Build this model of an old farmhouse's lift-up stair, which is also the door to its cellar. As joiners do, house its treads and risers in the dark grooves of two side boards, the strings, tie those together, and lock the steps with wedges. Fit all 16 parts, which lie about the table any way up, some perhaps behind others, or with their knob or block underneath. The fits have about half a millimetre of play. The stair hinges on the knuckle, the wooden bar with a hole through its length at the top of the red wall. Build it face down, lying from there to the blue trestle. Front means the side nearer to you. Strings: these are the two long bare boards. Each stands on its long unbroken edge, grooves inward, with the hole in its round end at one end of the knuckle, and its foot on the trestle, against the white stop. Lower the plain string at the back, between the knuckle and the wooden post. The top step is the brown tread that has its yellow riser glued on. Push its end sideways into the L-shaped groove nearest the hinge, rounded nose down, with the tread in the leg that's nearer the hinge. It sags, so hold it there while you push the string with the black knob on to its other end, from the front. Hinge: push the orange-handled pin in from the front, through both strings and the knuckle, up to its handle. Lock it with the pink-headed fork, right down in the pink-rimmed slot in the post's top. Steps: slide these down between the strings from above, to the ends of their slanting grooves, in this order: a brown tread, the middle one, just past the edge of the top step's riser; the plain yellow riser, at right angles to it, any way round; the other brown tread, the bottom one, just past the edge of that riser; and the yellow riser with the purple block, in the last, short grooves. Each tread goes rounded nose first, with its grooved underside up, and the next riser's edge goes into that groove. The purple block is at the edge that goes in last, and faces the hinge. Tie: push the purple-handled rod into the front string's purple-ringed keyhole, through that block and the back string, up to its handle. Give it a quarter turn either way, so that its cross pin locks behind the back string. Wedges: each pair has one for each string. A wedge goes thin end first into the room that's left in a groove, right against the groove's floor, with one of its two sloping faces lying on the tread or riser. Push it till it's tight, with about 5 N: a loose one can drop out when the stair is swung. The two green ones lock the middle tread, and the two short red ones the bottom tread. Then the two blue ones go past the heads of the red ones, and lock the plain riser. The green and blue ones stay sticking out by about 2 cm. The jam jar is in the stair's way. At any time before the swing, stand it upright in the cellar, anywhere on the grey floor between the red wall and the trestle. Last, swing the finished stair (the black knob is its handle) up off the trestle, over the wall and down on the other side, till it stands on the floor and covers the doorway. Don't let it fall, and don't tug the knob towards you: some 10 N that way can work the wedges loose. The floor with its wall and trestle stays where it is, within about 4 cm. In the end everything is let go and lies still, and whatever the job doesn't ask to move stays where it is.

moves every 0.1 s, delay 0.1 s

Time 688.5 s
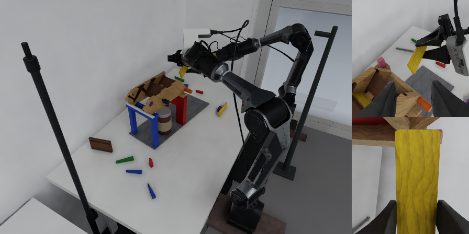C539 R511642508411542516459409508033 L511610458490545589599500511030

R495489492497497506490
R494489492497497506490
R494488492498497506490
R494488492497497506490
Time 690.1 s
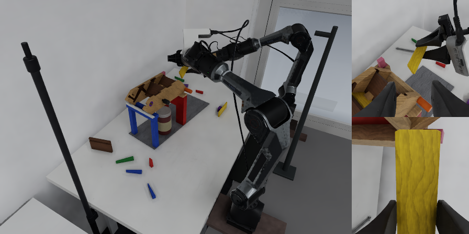C539 R512643508411542516459409509033 L511610458490545589599500511030

R494488492497497506490
R494488492497497506490
R494488492497497506490
R494488492497497506490
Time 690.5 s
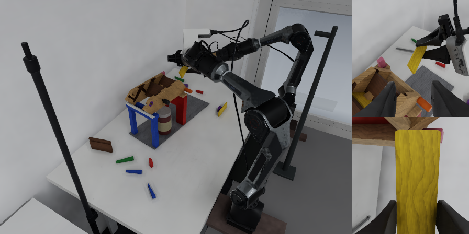C539 R512642508411542517459409508033 L511610458490545589599500511029

R494488492497497506490
R494488492497497505490
R494488492497497505490
R494488492498497506490
R494488492498497506490
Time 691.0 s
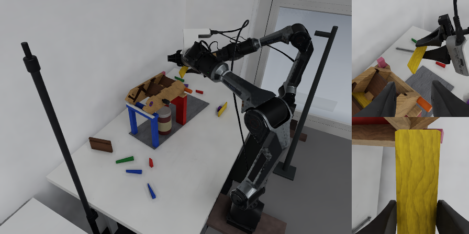C539 R512643508411542516459409509033 L511610458490545589599500511029

R494488492498497506490
R494488492497497506490
R494488492497497506490
R494488492497497506490
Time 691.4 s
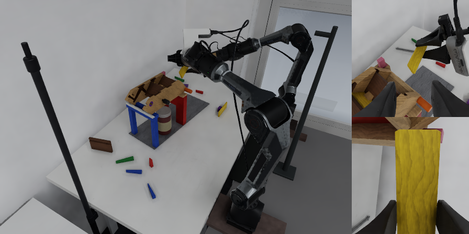C539 R512642508411542517459409508033 L511610458490545589599500511029

R495488492497497506490
R494488492497497506490
R494488492497497505490
R494488492497497506490
R494488492497497506490
R494488492498497506490
R494488492497497506490
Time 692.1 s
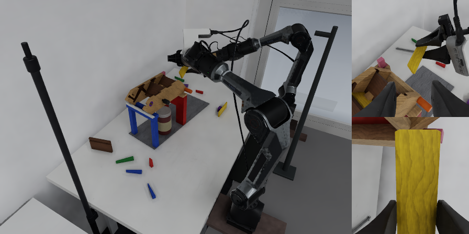C539 R512642508411542516459409509033 L511610458490545589599500511029

R494488492497497506490
R494488492497497506490
R494488492497497506490
R494488492497497506490
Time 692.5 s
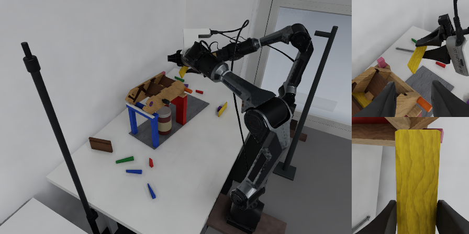C539 R512642508411542517459409508033 L511610458490545589599500511029

R494488492497497505490
R494489492497497505490
R494488492497497506490
R494488492498497506490
R494488492498497506490
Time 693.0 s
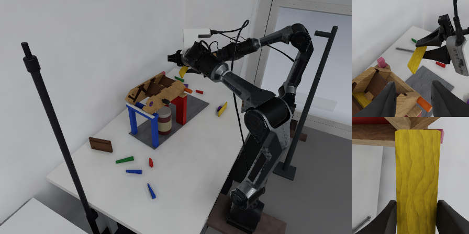C539 R512643508411542516459409509033 L511610458490545589599500511029

R494488492498497506490
R494488492497497506490
R494488492497497506490
R494488492497497506490
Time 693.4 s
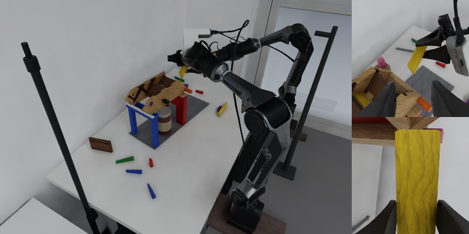C539 R512642508411542517459409508033 L511610458490545589599500511029

R494488492497497505490
R494488492497497506490
R494488492497497506490
R494488492497497506490
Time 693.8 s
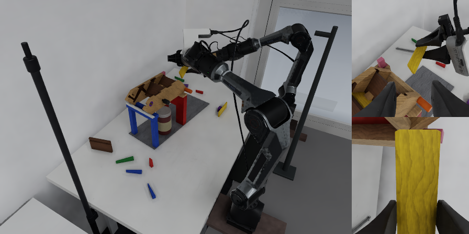C539 R512642508411542516459409508033 L511610458490545589599500511029

R494488492497497506490
R494488492497497506490
R494488492497497506490
R494488492497497506490
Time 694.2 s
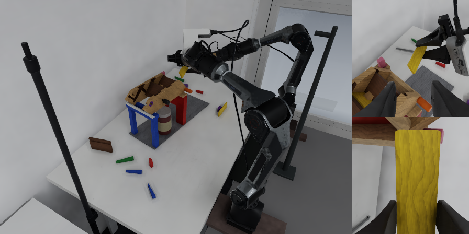C539 R511642508411542516459409508033 L511610458490545589599500511029

R495489493498498505490
R496492495498498504490
R498494497
R498495497
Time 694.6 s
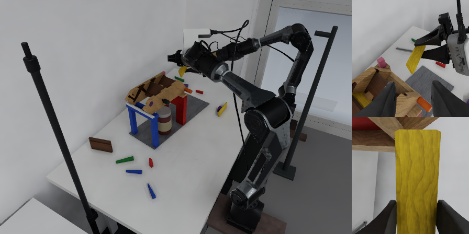C539 R511641507409540514462408510033 L511610458490545589599500511029

R498496498
R498496498
R496487494503497504490 L501496492
R494479489506494506490 L501492483
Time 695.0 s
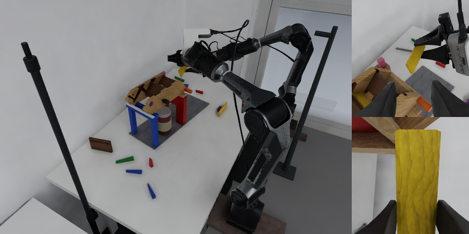C539 R510641506409539514462408510033 L511610458490544589599500511029

R492469481509489510490 L502493483
R492460475511487512490 L502497486
R493456468513484514490 L501505499
R495454463514483515490 L499512509
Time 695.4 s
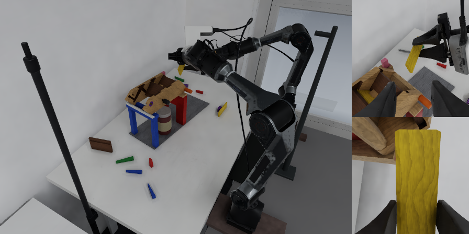C539 R508634502405530507469405497033 L511606454489543590599501512029

R497465472510487512490 L498512509
R499466470510487512490 L498513512
R501466469510487512490 L497513512
R501469473508489511490 L497511510
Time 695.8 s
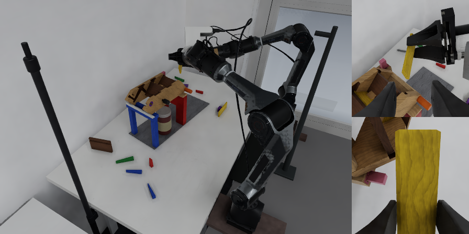C539 R506626494402520496481403483033 L512608456490543590599501511029

R502470474507490510490 L497509507
R503473476506491510490 L498507504
R504474477506491509490 L498506503
R504475479506492509490 L498506503
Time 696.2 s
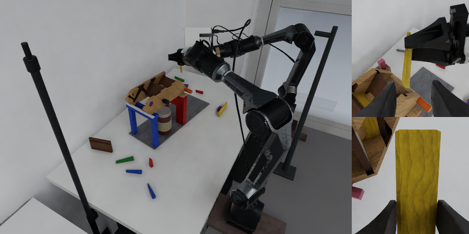C539 R506621487402514487490404474033 L511608457490544589599501511029

R503479485503495507490 L498506503
R503481486502495506490 L498506503
R504482488502496506490 L498506503
R504482488502496506490 L498505502
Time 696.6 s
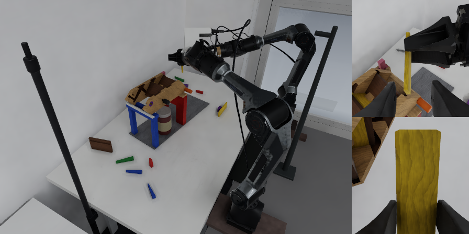C539 R506618484402511483495405470033 L511609458490544589599500511029

R504481487502496506490 L499503501
R504482487502496506490
R504482488502496506490
R503483490501496505490
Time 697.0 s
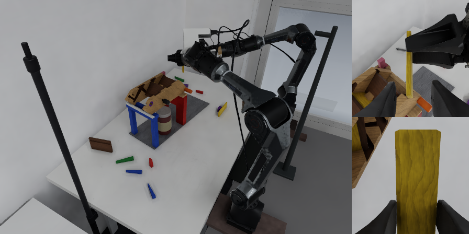C539 R507616481402508480499405468033 L511610458490544589599500511029

R503485492500497505490
R503487494499498504490
R503488495499499503490
R502489497499499503490
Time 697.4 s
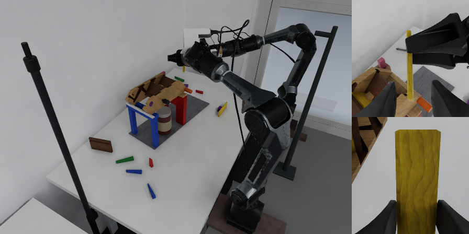C539 R507615480403507478501406466033 L511610458490544589599500511029

R502489497499499503490
R502489497499499503490
R502489496499499503490
R502489496
R502490496
R502489497
R502489497
R502489497
R502489496
R502489496
R502489496
R502489497
R502489497
R502491498
R502491498
R502491498
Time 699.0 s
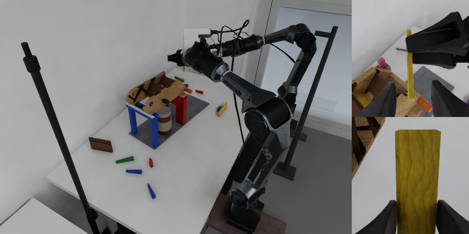C539 R507614480403506478502406466033 L511610458490544589599500511029

R502492498
R502492498
R502492498
R502492498
R502492498
R502492498
R502492498
R502492498
R502493498
R501493498
R501493498
R502493498
R502493498
R501493498
R501493498
R502493498
R502493498
R501493498
R501493498
R502493498
R502493498
R501493498
R501493498
R502493498
R502493498
R501493498
R501493498
R501493498
R502493498
R501493498
R501493499
R501494499
R501494499
R501494499
R501494499 L499504505
R501494499 L498508509501501499500
R501494499 L498510513
R501494499 L498509516
R501494499 L498508516502500500500
